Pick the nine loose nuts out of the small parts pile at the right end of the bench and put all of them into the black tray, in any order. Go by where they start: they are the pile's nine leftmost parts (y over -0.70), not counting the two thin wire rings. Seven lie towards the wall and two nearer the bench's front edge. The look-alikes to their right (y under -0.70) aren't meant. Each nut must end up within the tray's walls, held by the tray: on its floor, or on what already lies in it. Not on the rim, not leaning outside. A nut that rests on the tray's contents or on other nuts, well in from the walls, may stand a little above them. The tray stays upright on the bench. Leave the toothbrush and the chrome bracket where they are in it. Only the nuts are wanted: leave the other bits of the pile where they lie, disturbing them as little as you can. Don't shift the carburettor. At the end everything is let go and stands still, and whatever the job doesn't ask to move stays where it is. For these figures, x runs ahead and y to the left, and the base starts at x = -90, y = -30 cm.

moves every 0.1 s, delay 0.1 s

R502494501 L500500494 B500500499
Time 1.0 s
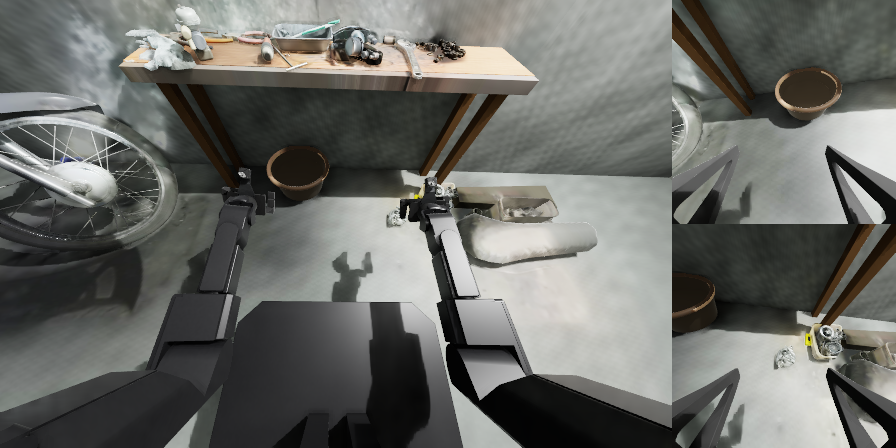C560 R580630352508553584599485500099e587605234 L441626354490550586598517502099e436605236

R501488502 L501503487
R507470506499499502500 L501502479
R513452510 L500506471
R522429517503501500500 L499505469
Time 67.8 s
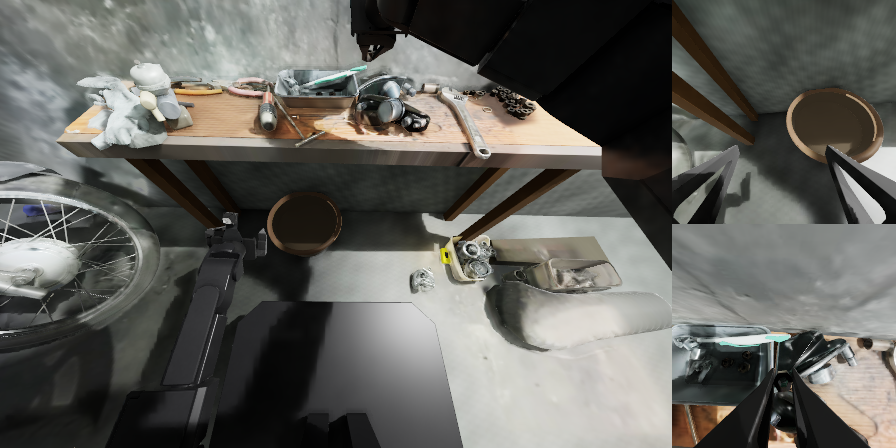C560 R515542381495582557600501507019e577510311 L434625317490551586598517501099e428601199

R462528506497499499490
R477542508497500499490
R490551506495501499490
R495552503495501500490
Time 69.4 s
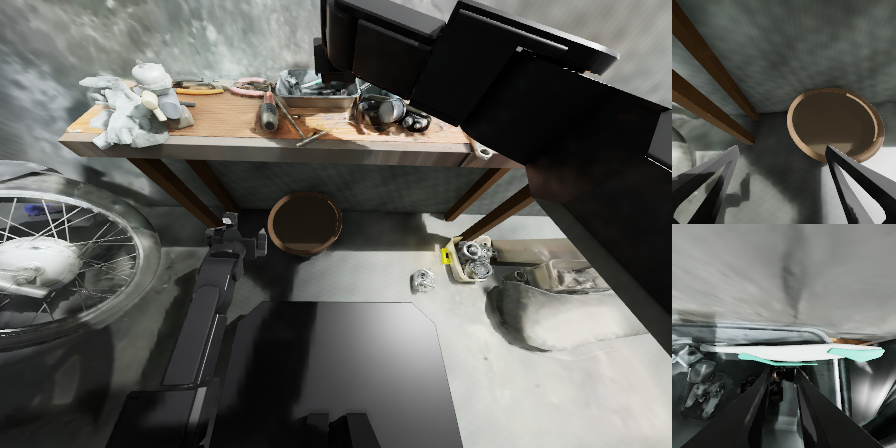C560 R501559386495583556600501508029e561520314 L434625317490551586598517501099e428601199

R499504499
R499504499
R500504499
R500504499
R500503499
R500503499
R500498498
R500492498
R502474497
R504457497
R525448498508501500511
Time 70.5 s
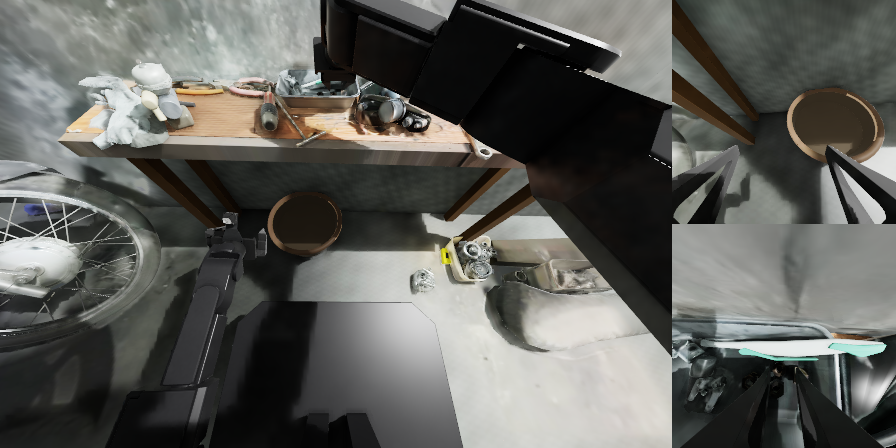C560 R500558384495586552600501508029e563519313 L434625317490551586598517501099e428601199

R546445498514501500511
R569465497515502500507
R574479495515503501500
R569487490514501501500
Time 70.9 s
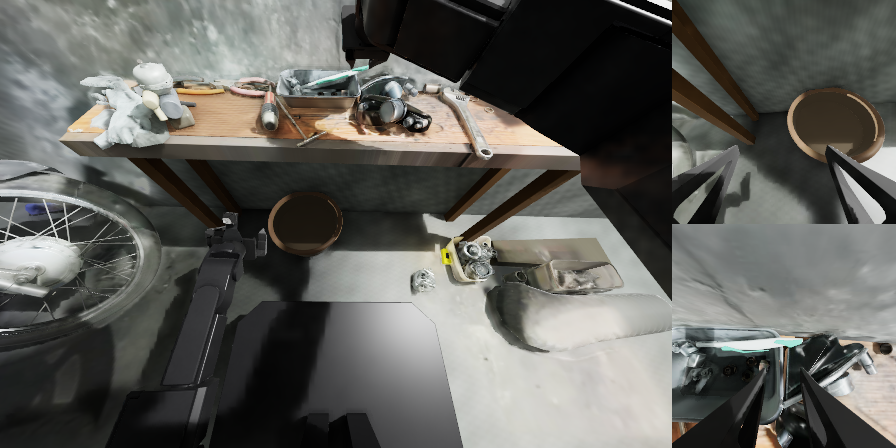C560 R518546383497577563600500505038e578515310 L434625318490551586598517501099e428601199

R565493486512500500500
R567491488512501500500
R568488489513501501500e559519463
R569490491511502501500e554520460
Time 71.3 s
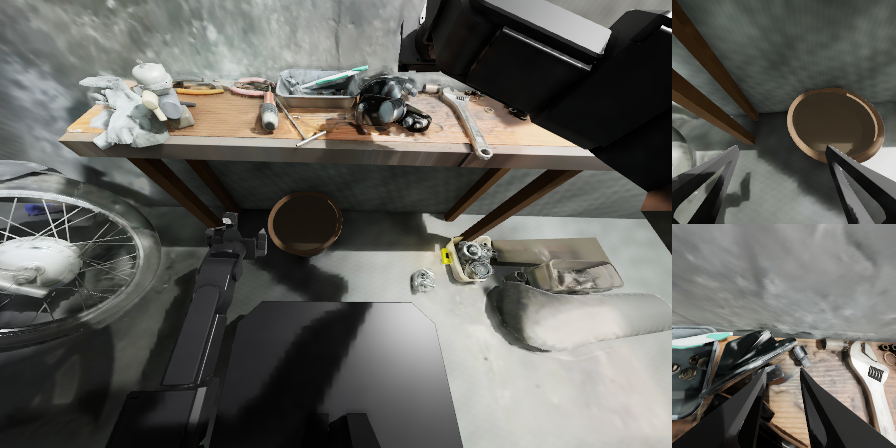C560 R545545379498567575600499503038e602521299 L434625317490551586598517501099e428601199

R570494492509502501500
R571491497507503501500
R573490498504504501500
R571492502503504500500
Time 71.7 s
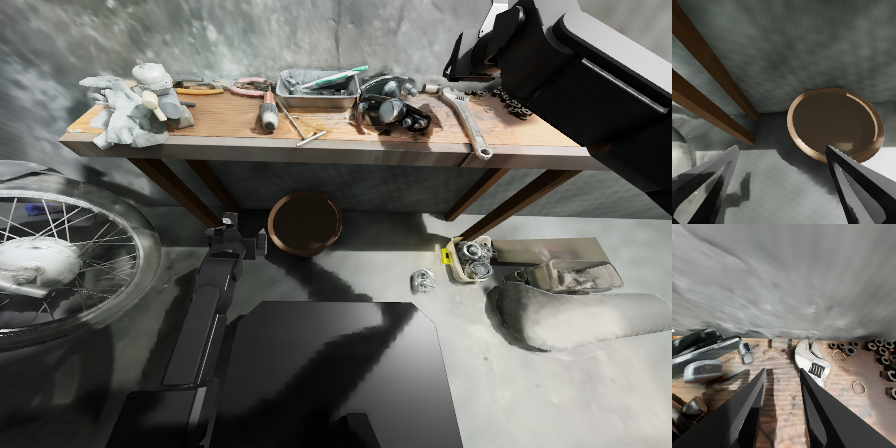C560 R570546377498560580600500502038e620527284 L434625318490551586598517501099e428601199

R572494504502505500500
R563501507501505500500e517503476
R554505510502505500500e510506484
R535513515502504500500
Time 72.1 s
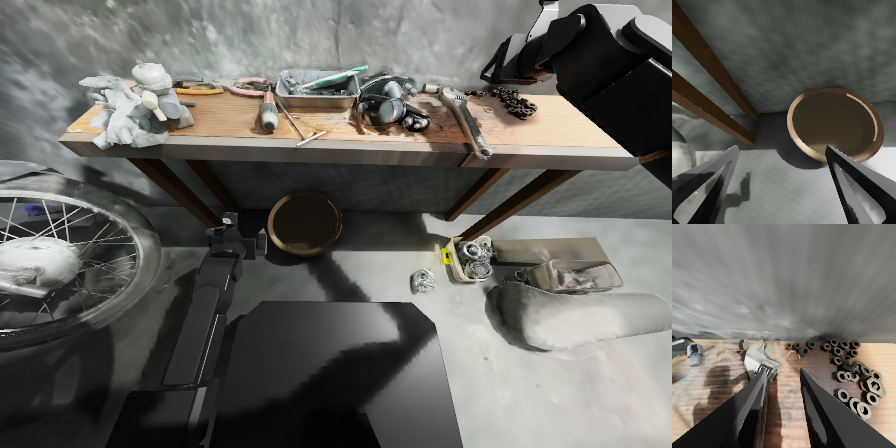C560 R589547378499559581600500501038e628527274 L434625317490551586598517501099e428601199

R525517517501503500500
R514512514
R505507510
R499498506
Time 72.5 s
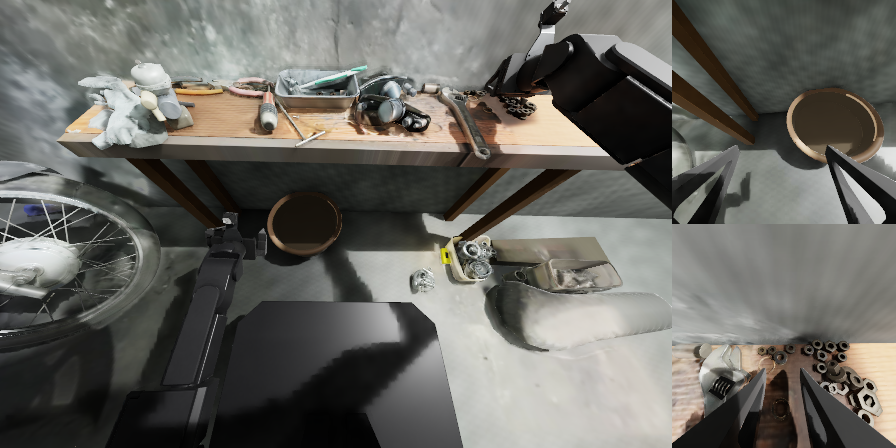C560 R600556384502558581600500497038e628531274 L434625317490551586598517501099e428601199

R500494503
R501493502
R501493501
R501493501
R500492501
R500493501
R500493501
R500494501
R500494501
R501494501
R501495501
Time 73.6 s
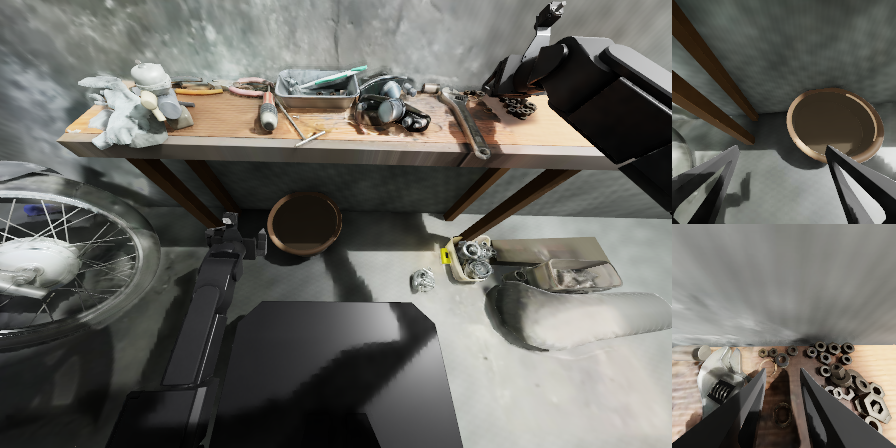C560 R600556385502558581600500498038e627531275 L434625317490551586598517501099e428601199

R501498500
hold
hold
R500504504
R500508508
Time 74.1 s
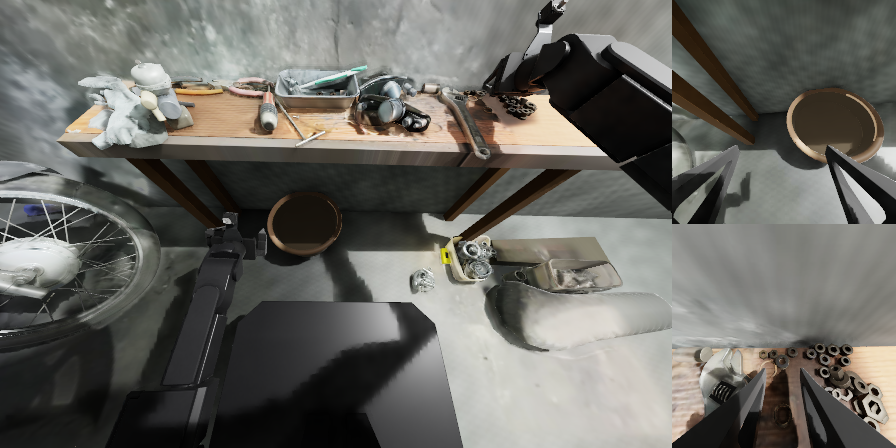C560 R599555385502557582600500498038e627531275 L434625317490551586598517501099e428601199

R500516513
R498520516
R498520514
R501517510
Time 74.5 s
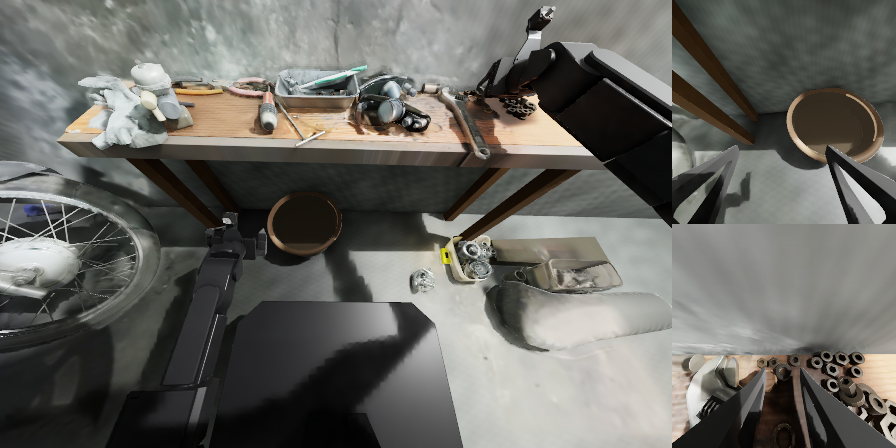C560 R599559390501557582600501498038e625532278 L434625317490551586598517501099e428601199

R503512505
R502508501
R499507500
R499506500
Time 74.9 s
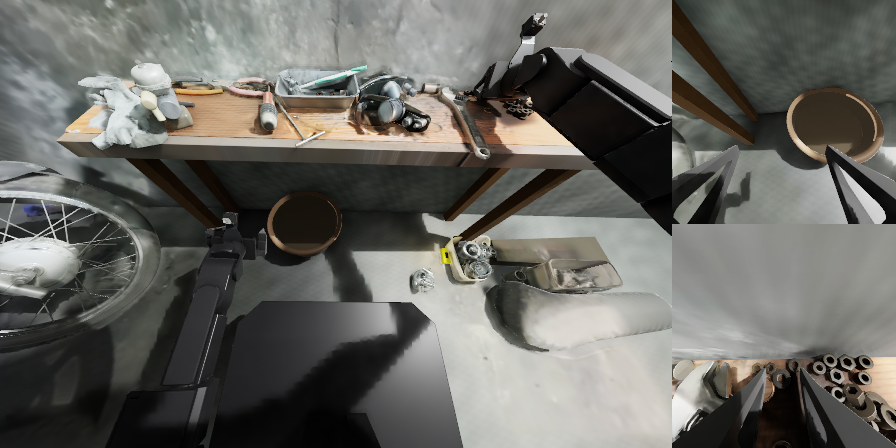C560 R600561392502557582600501497038e624533279 L434625317490551586598517501099e428601199

R499506500
R499506500
R499505500500500499472
R499505500500500500472
R500506499499500500484
R500505499
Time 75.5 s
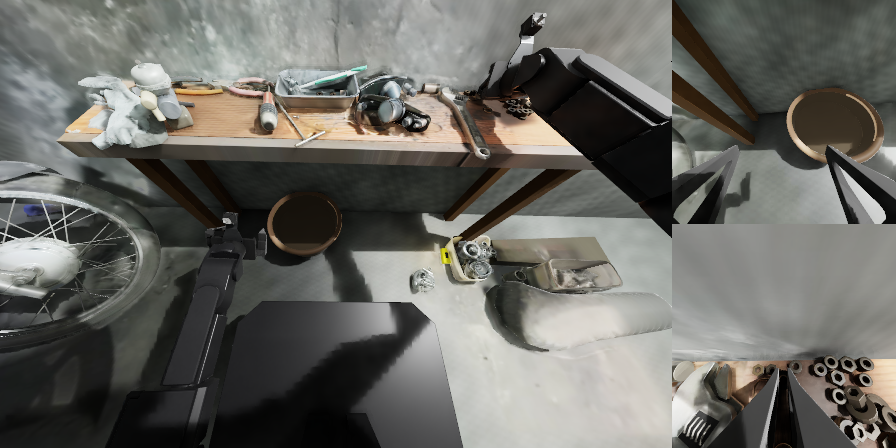C560 R599561392502556583600500498009e623533279 L434625317490551586598517501099e428601199

R500505499
R500505499
R500505499
R500504499
R500500499
R500496499
R500485497
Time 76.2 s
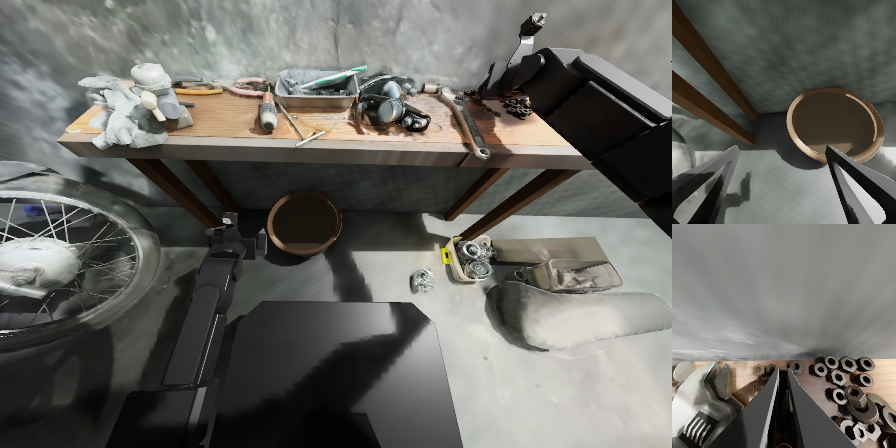C560 R599561392502556583600500498010e623533279 L434625317490551586598517501099e428601199

R500474497
R499466495
R500459494504499499500
R502459495505500499500
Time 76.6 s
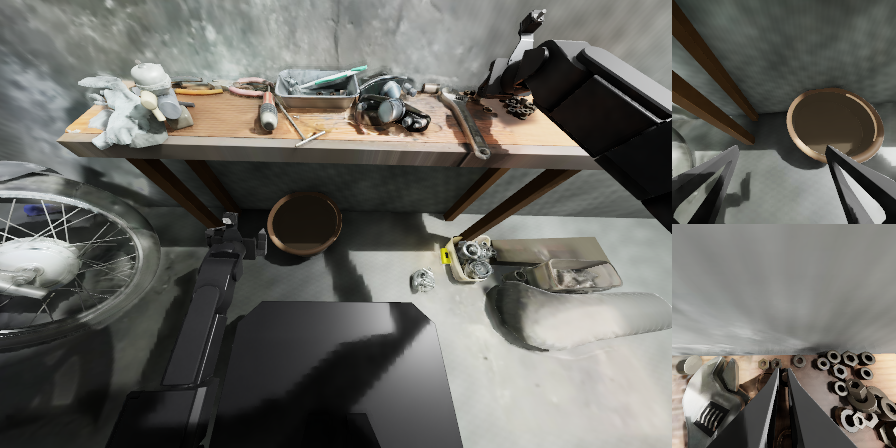C560 R598560390501561579600501498010e623532280 L434625317490551586598517501099e428601199

R505464497505500500500
R503473499504500500500
R504476500504500500500
R504476501505500500500
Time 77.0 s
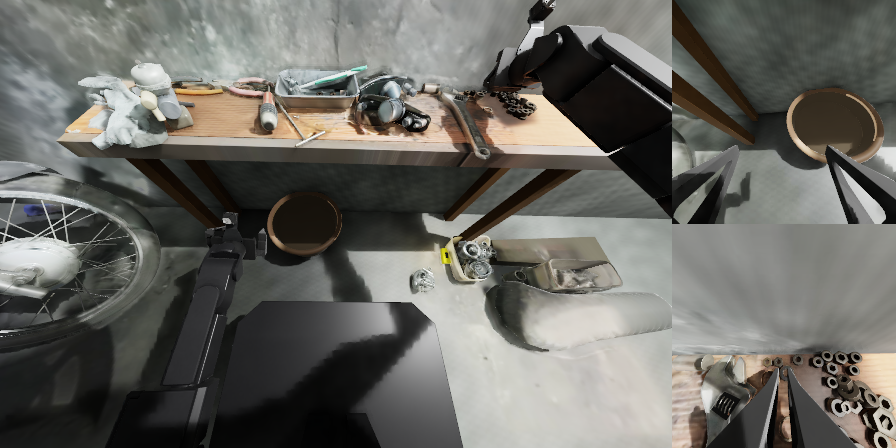C560 R598555389501561580600500498010e625530278 L434625317490551586598517501099e428601199

R505476501505500500500
R504477500504500500500
R505478500504500500500
R503482501503500500500
R501492500
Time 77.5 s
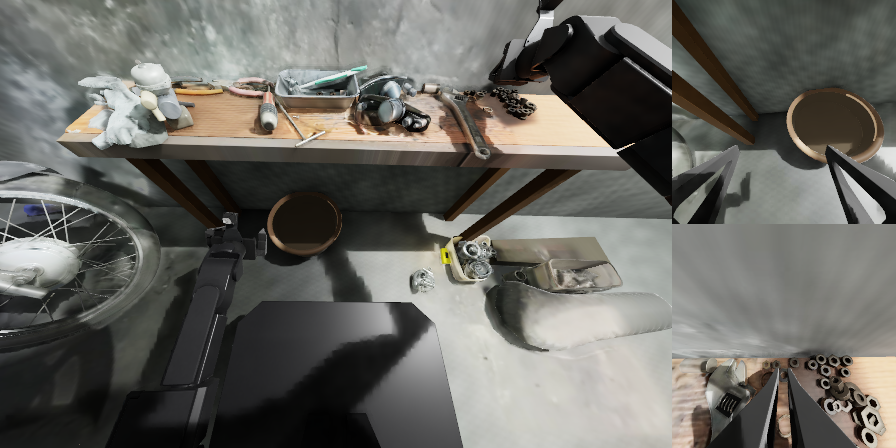C560 R599551389502558581600500498010e625529278 L434625317490551586598517501099e428601199

R499496500
R499497500
R500498500
Re500504500
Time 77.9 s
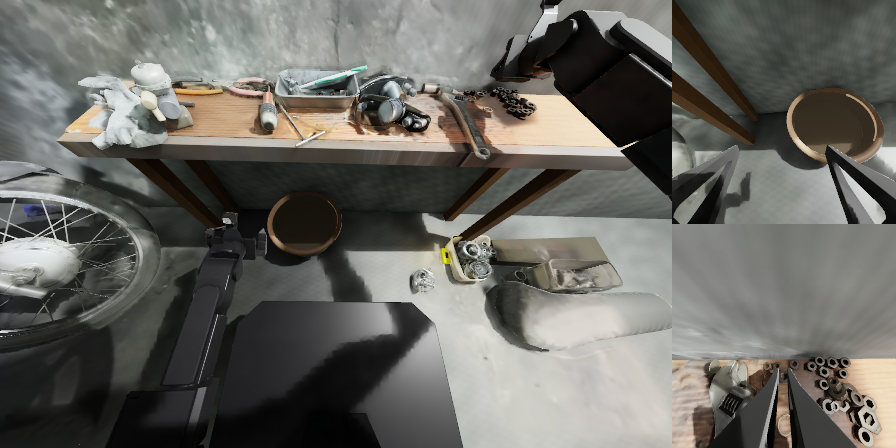C560 R599550389501558582600500498010e625528278 L434625317490551586598517501099e428601199

hold
hold
R498508499
R498507499
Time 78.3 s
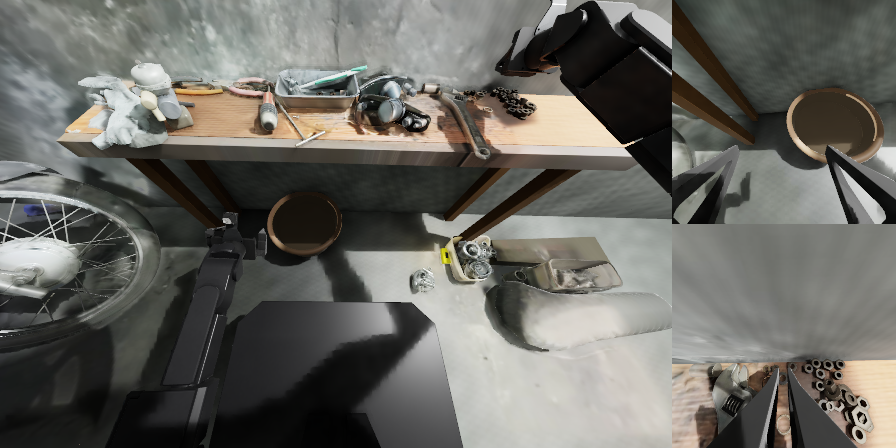C560 R599547389502557582600501497010e626528278 L434625317490551586598517501099e428601199

R498507499
R499505500
hold
hold
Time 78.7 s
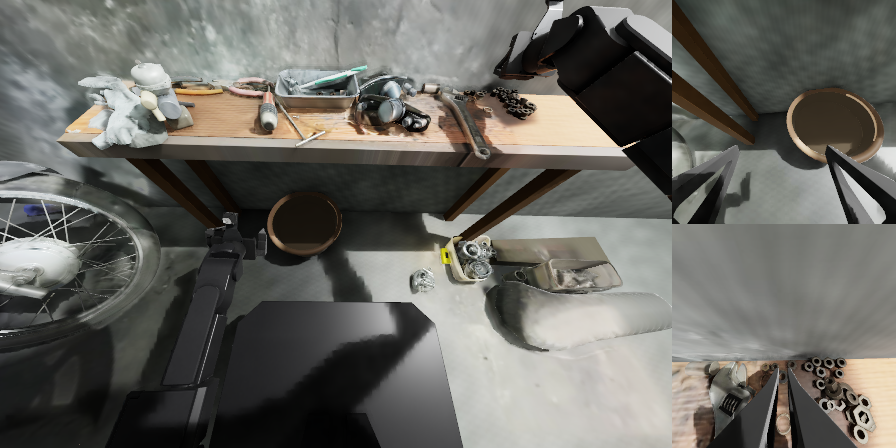C560 R600549389502557582600501497010e626529277 L434625317490551586598517501099e428601199

hold
R500501494496498500527
R501500488491495499527
R503503488488493499516
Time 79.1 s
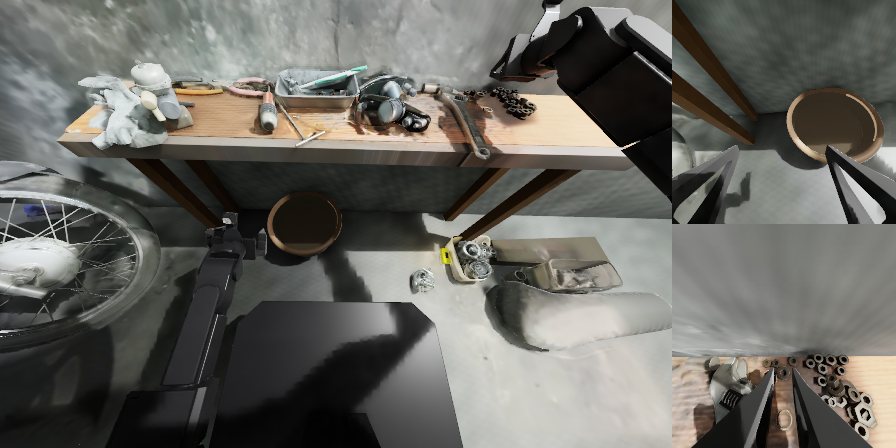C560 R599550388501560580600500498021e626529277 L434625317490551586598517501099e428601199

R509504490488494499500
R512501500494498500500
R513502506
R510499506
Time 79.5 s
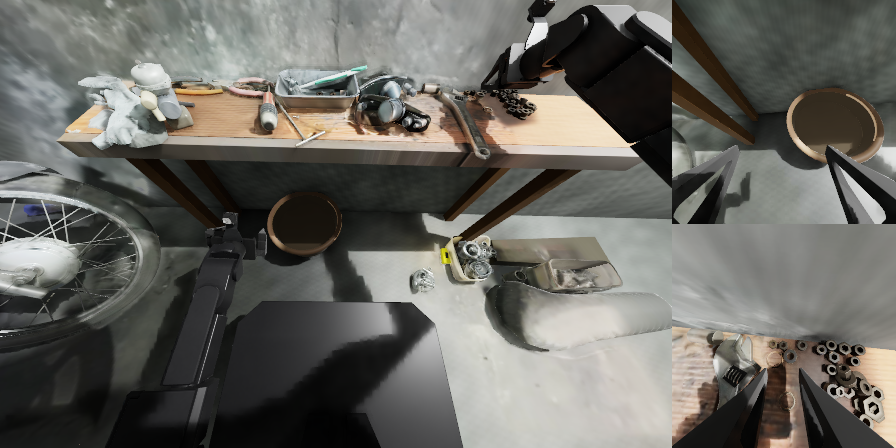C560 R597555383493572569600500510036e626527277 L434625317490551586598517501099e428601199

R505496503
R503495502
R502494502
R502494502
R502494502
R502494502
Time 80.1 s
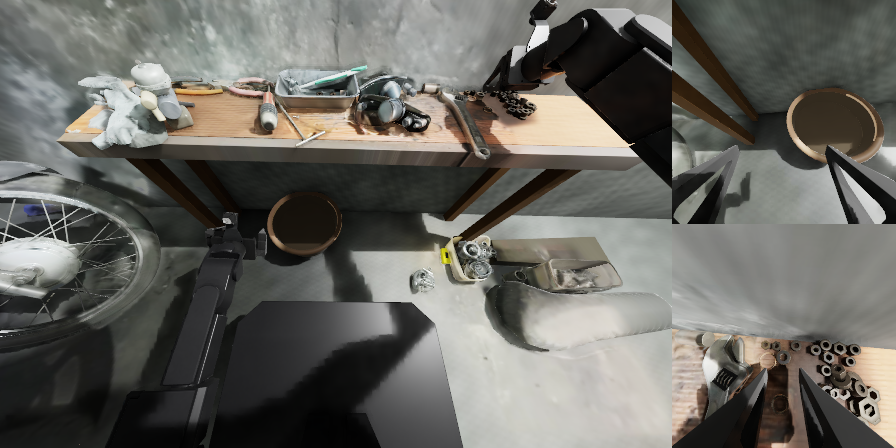C560 R599556384495572569600499508036e626527277 L434625317490551586598517501099e428601199

R502495502
R501497501
hold
hold
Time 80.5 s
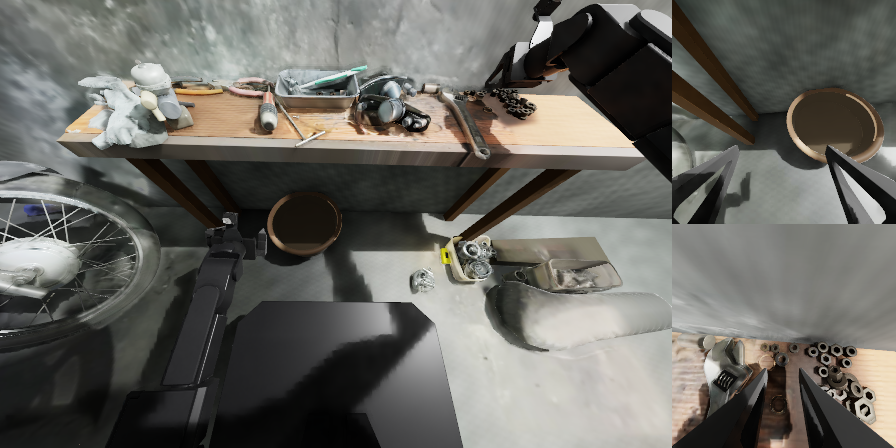C560 R600555385495572569600500508036e626526277 L434625317490551586598517501099e428601199

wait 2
R500505503502501501500
R499510507505500501500
R497520509507500501500
R496531510506500501500
R495532507504500500500
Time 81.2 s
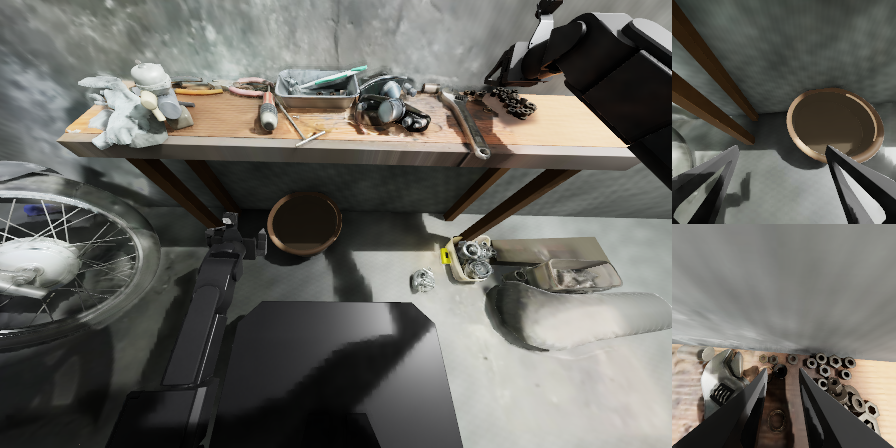C560 R600555389494564577600500508036e626528277 L434625317490551586598517501099e428601199

R497524505503500500500
R498514502
R500511500
R498509499
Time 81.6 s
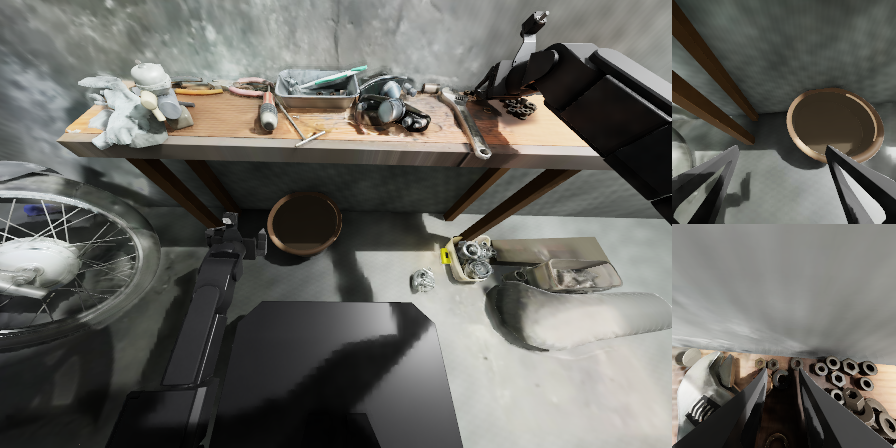C560 R599561391494560580600500507036e625531278 L434625317490551586598517501099e428601199

R498508499
R498508499
R498508499
R498508499
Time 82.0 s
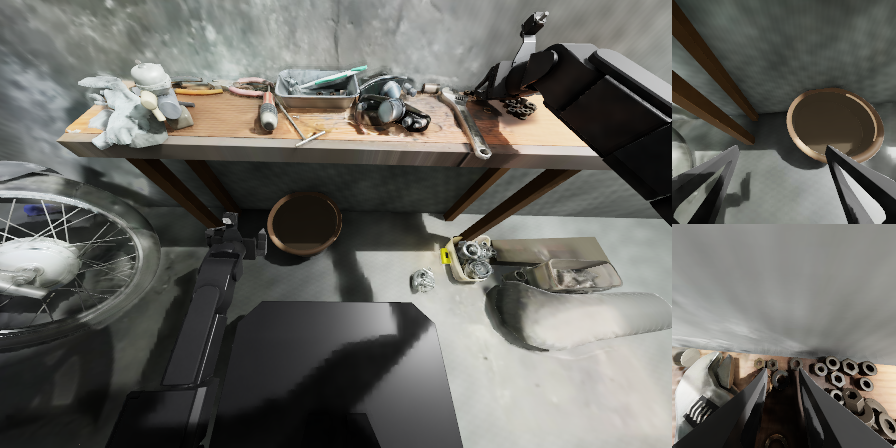C560 R599561391494560580600500507036e625532278 L434625317490551586598517501099e428601199

R499505499
hold
hold
hold
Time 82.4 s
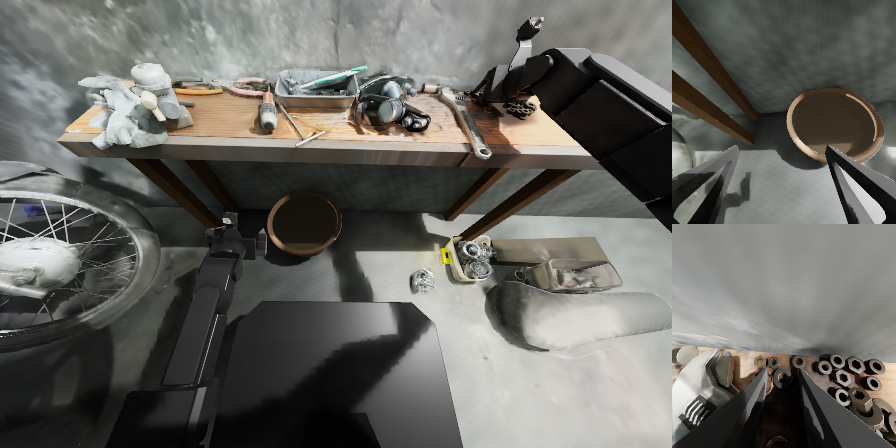C560 R599563391494561579600500508036e624532278 L434625317490551586598517501099e428601199

hold
R500500500500500500475
R500500500500500500475
R500500500500500500486
R499501499500500500491
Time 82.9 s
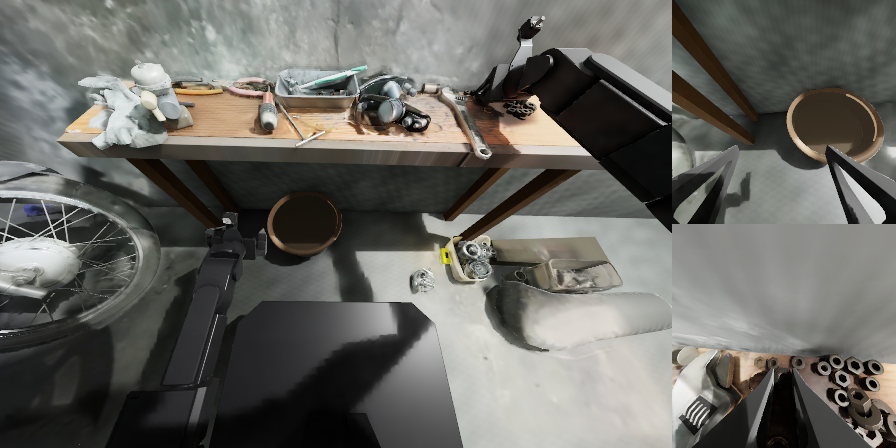C560 R599562391494560580600500507020e624532278 L434625317490551586598517501099e428601199

R499501499500500500491
R499501499500500500491
R500496499
R499492499
R499481498
R500470498
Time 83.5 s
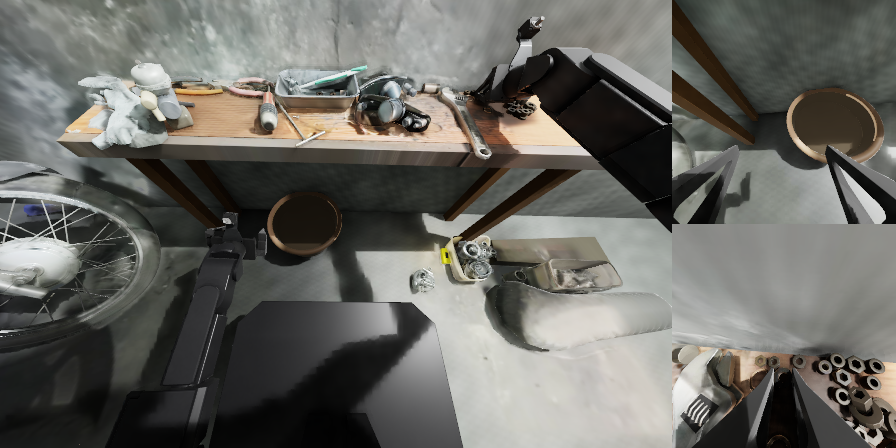C560 R599563390494561579600500508020e624532278 L434625317490551586598517501099e428601199

R500462496
R503459494503500500490
R506466494503500500490
R506473497503501501490
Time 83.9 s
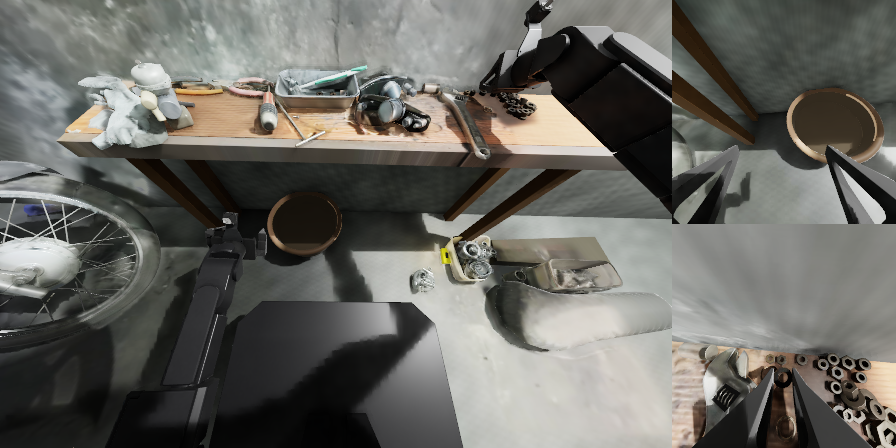C560 R597556388493563578600500509020e625530278 L434625317490551586598517501099e428601199

R504482499
R503484500
R504485500
R504485500
R504485500
R504485500
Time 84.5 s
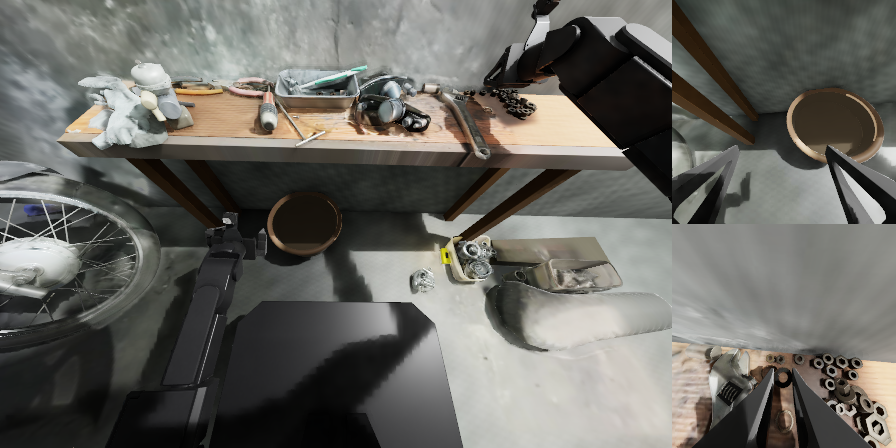C560 R597553388493562578600500509020e626529277 L434625317490551586598517501099e428601199

R504488500
R502494500
hold
hold
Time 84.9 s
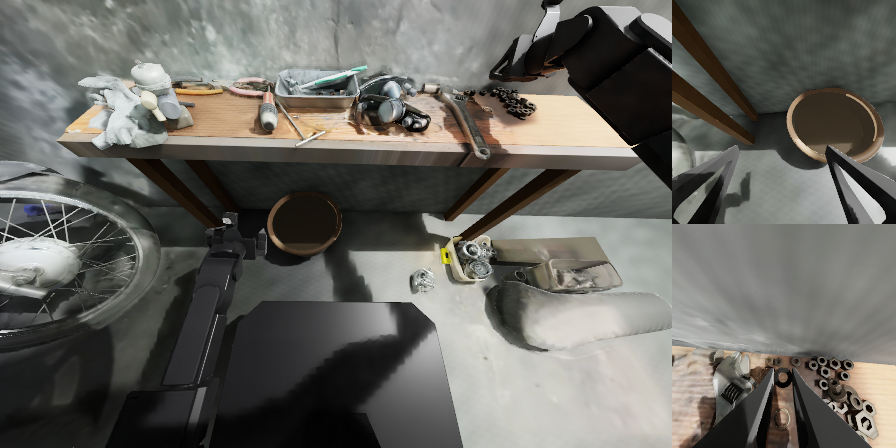C560 R598550388493561579600500508020e627528276 L434625317490551586598517501099e428601199

hold
R495498498
R490496497
R474493493499499499490
R463490490
R443486488499498499490
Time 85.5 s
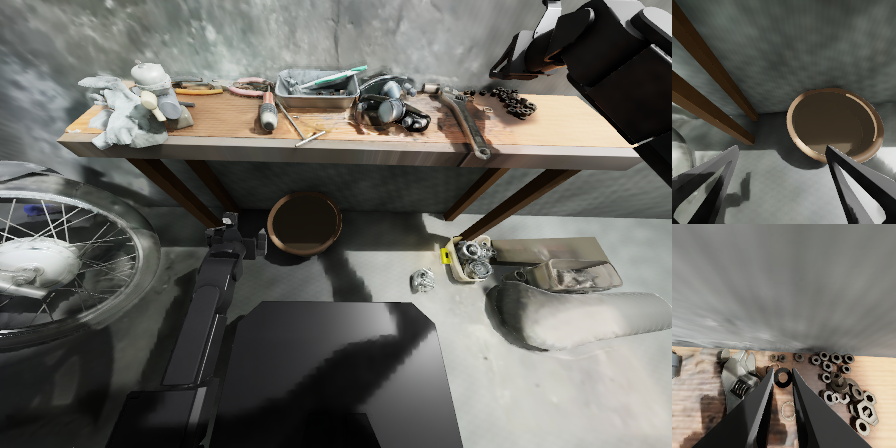C560 R596548385496562578600501504020e626527277 L434625317490551586598517501099e428601199

R427488488496497499490
R416490490495494499490
R417490492496495499490e464503537
R423495495494496498490e459501538
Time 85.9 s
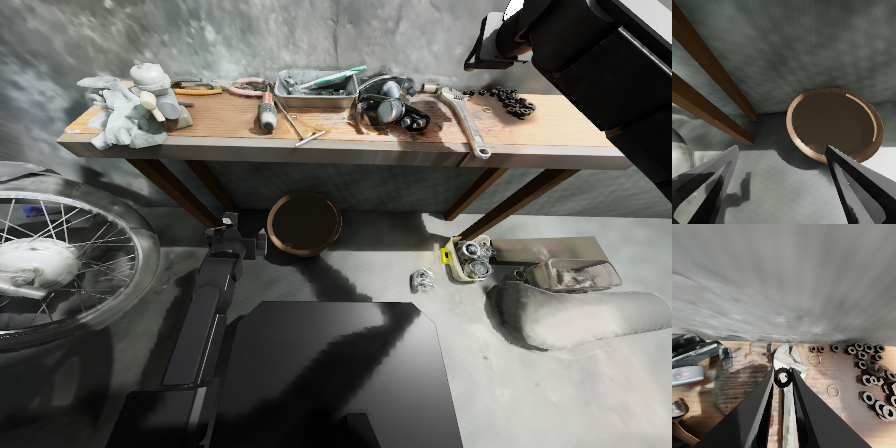C560 R573543381498567574600501503020e619526286 L434625317490551586598517501099e428601199

R421501497492495500490
R425498500493497499490
R429500501492498498490
R431503502491498498490
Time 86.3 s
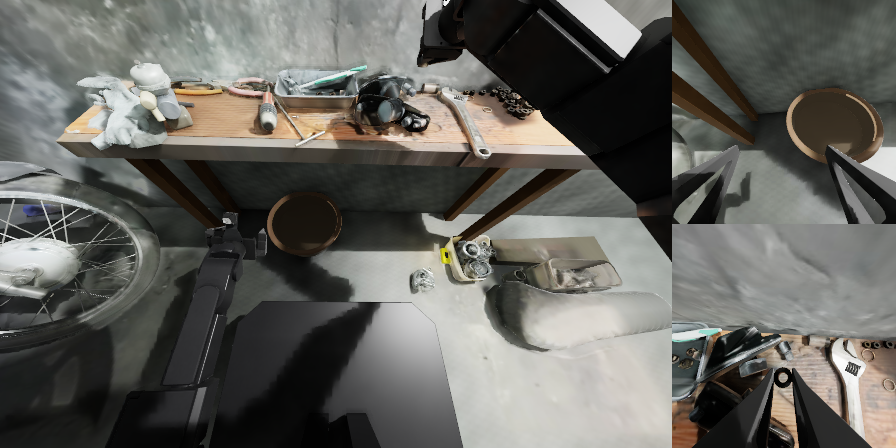C560 R548542379495574567600502506020e604525298 L434625317490551586598517501099e428601199

R432503502491499498490
R433502502492500498490e439474524
R433502502492500498490e436471519
R439503503493500496490
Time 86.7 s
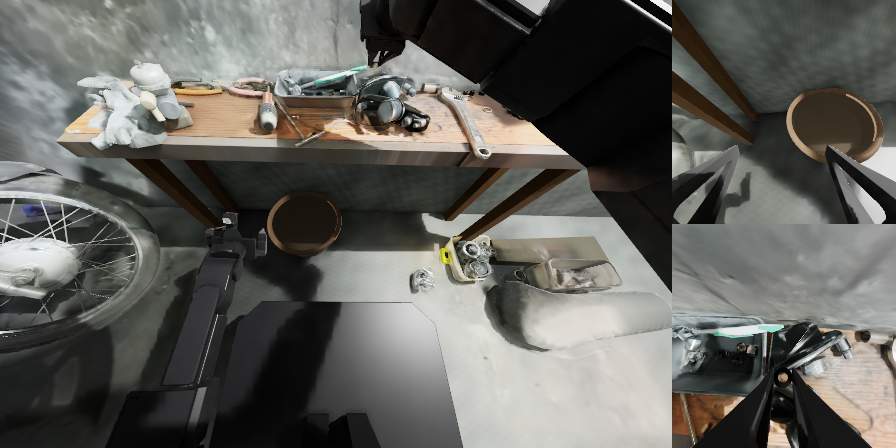C560 R521543378493583556600503508020e583518309 L434625318490551586598517501099e428601199

R443508503492500498490
R462526506494501499490
R478537509497501499490e471509503
R491544507497502499490e484513501
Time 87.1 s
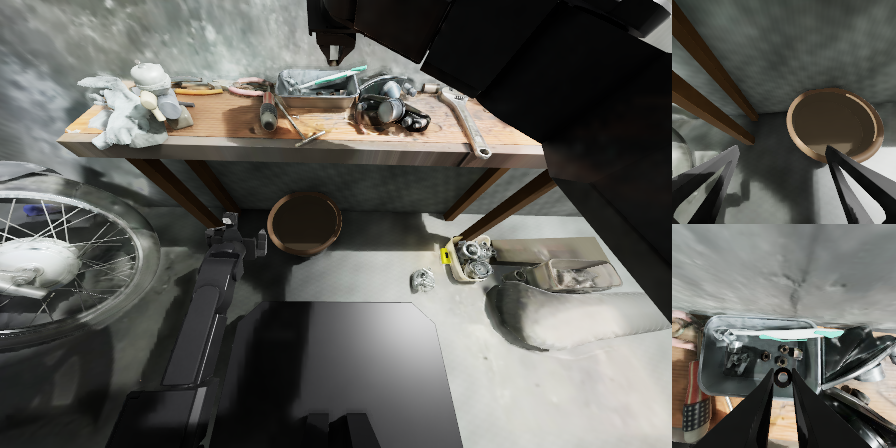C560 R498545379493587550600502510020e561512314 L434625317490551586598517501099e428601199

R498545506497502497490
R495534501497500498490
R494527498497500499490
R495518498
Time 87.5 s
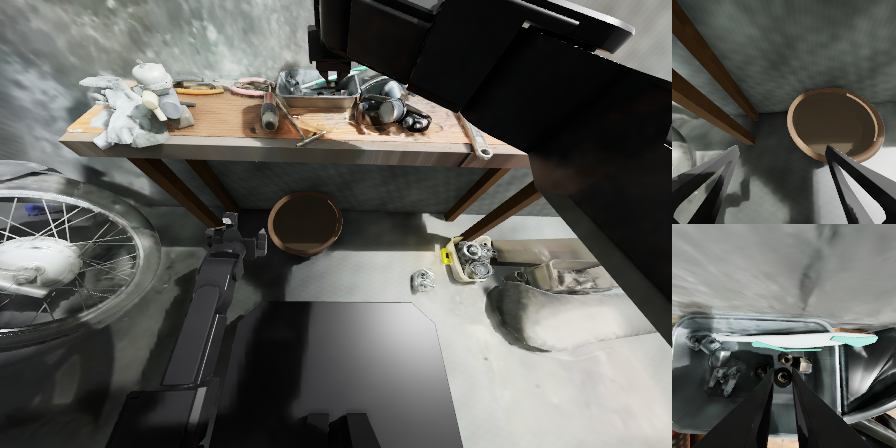C560 R498555382496587548600501507020e559515314 L434625317490551586598517501099e428601199

R495514498
R495512497498499499514
R495511497499499499511
R495511497499499500508
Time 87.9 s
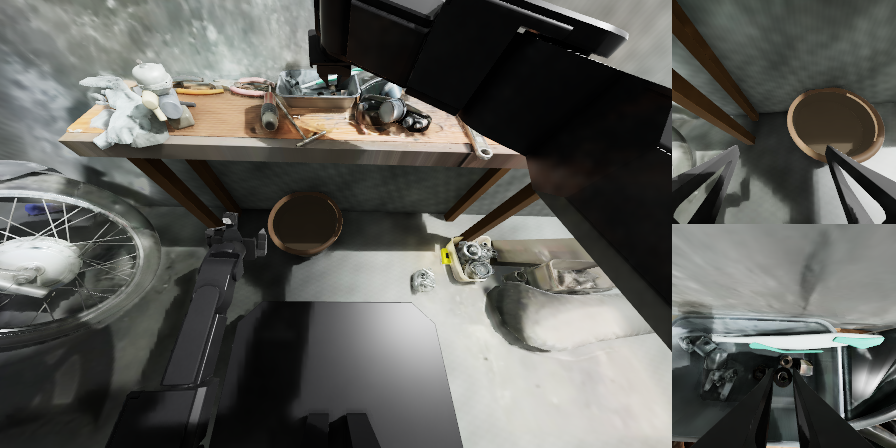C560 R499556383496587548600501507026e558516314 L434625317490551586598517501099e428601199

R495511497
R495510497
R497505498
hold
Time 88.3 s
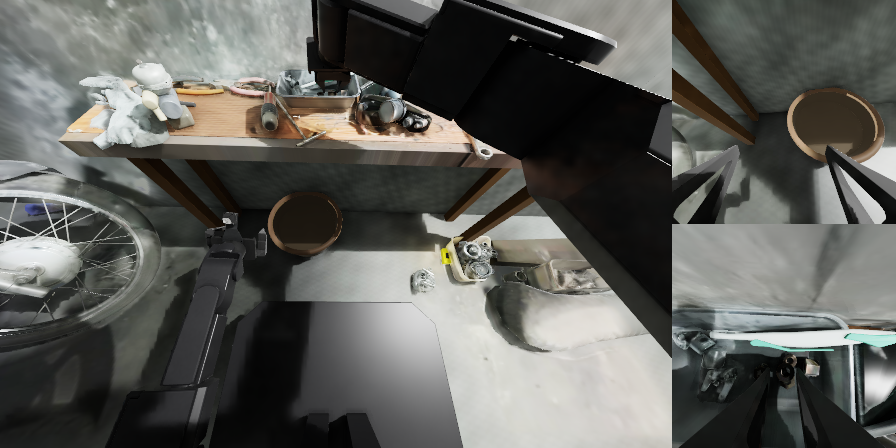C560 R497559382496588547600501508030e558518314 L434625317490551586598517501099e428601199

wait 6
R501494500
R500488500
R502470499
R505453500
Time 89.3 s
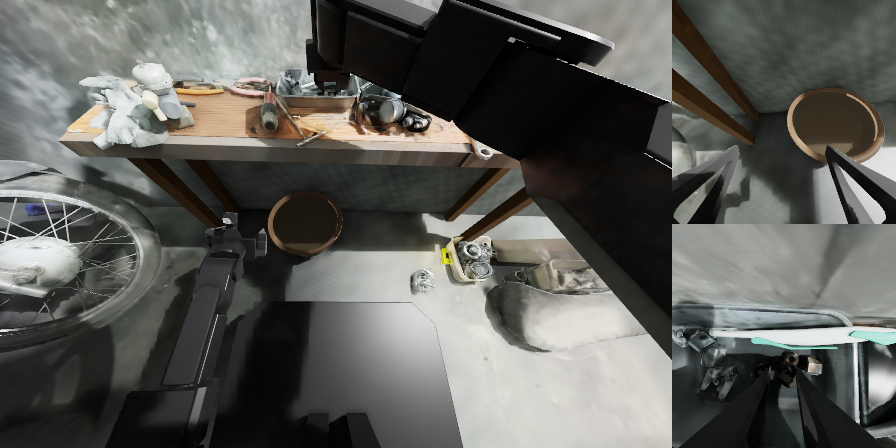C560 R497559381496589545600501508030e559517314 L434625317490551586598517501099e428601199

R525446501509501500495
R548455500513502501495e552474493
R568478498514501500500e571492488
R571488495514501499500
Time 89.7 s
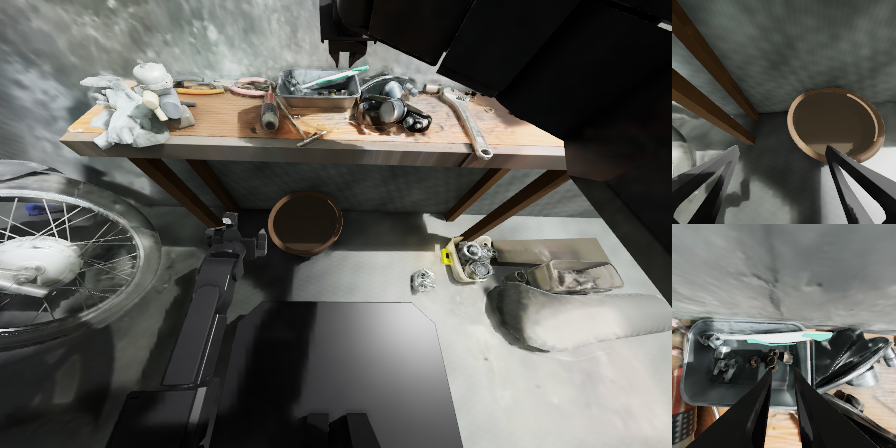C560 R509545381496584555600501506025e569510312 L434625318490551586598517501099e428601199

R564493492514500501500
R561502489512499501500
R564503490512500501500
R567499492513501501500
